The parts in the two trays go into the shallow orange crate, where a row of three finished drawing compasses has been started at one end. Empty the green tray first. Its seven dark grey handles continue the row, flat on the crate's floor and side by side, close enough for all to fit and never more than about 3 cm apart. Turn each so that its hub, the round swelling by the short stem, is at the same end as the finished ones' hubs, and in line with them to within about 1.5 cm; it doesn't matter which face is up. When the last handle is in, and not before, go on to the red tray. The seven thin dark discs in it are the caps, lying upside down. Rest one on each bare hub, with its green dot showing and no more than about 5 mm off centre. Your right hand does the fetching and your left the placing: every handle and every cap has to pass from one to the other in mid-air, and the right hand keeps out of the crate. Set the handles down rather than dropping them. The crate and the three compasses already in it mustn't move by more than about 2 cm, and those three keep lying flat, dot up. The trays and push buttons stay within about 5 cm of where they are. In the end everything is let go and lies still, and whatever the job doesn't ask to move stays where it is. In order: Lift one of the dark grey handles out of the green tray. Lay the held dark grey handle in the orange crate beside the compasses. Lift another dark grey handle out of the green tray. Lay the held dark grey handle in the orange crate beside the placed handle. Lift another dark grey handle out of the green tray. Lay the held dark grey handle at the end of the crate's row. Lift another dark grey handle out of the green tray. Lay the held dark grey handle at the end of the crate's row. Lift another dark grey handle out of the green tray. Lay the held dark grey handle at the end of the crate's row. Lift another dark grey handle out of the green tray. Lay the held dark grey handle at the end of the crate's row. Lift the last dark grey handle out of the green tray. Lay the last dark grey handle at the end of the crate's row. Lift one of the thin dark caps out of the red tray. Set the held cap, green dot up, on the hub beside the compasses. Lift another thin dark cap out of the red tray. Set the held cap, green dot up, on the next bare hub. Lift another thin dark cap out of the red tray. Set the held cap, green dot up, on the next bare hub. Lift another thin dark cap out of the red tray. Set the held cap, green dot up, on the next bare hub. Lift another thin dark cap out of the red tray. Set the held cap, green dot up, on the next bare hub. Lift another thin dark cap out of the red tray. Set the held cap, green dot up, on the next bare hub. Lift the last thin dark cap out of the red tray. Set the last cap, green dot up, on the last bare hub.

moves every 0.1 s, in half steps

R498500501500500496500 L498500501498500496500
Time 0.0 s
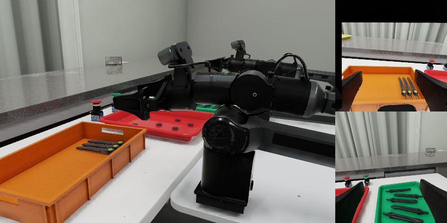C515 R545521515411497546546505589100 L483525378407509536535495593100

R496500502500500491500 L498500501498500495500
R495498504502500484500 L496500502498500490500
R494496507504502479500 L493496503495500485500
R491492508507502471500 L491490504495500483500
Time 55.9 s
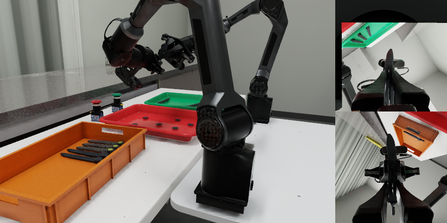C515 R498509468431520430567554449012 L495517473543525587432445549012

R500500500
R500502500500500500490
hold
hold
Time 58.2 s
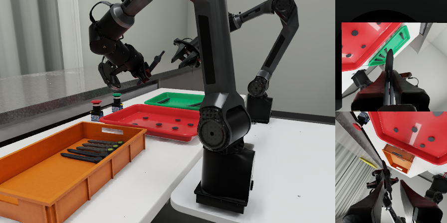C515 R511519479435548441575551458027 L486525456538554576456439566012

R525544537519514474500 L461526447485504531490
R526548543523514472500 L456530439482504534490
R518542542518514477500 L463526451487504530490
R520542550523516477500 L456528445484504533490
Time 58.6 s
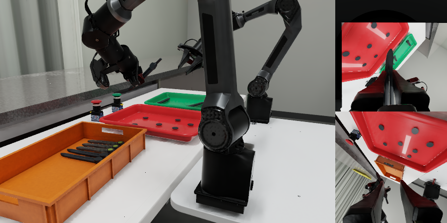C515 R517525482441561447581544461027 L482529447532564569468439572012

R522542556526518475500 L451532438481504537490
R515534550522516481500 L458528449485502531490
R518534556524516481500 L452530445484500533490
R522536560528518479500 L444536437481500537490
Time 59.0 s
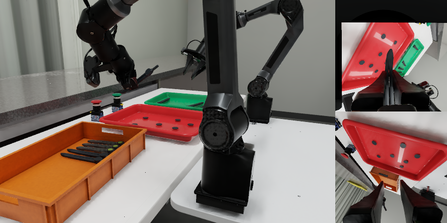C515 R522531486448573456585537462027 L478531439526574563481440578012

R518530556525516482500 L451534447483500531490
R521530558527516482500 L446536441480500535490
R527532562530516478500 L441538434479502537490
R520526557525514482500 L447534445482500534490
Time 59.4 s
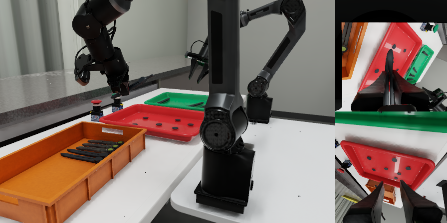C515 R528535492456583466587531462027 L472534430516582555492446584012

R526528559529514481500 L442536438481502537490
R529528561530514478500 L436536430478502540490
R522522556528512483500 L444532442480502535490
R527524560529512481500 L437532436479502537490
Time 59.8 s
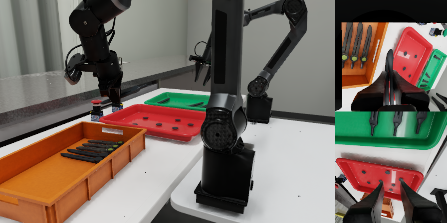C515 R535539496465591476589524461027 L468537422507588547502453588012

R533524564532510479500 L430534430477504543490
R523522558530510483500 L439530441481502537490
R529522561531510480500 L432530436478504540490
R535524565534510478500 L427530429475504544490
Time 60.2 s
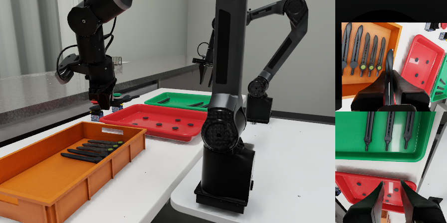C515 R541541501476596485590517460027 L462540414496592539512461591013

R528522560531508482500 L434526439480504539490
R532528562532508479500 L430526435478506540490
R538538566535508476500 L423528429474508544490
R528532560531506480500 L430524441478506540490
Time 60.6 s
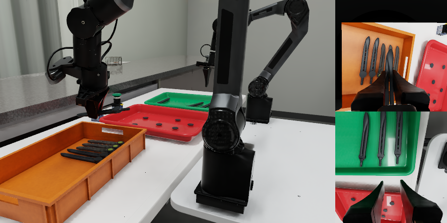C515 R547545506487599497590511458027 L456544405485594531520472594013

R528540560531506480500 L431530443476508541490
R526546559530504478500 L433532446476508539490
R526550559530504478500 L432532445476508539490
R513538553527502486500 L439524457481508532490
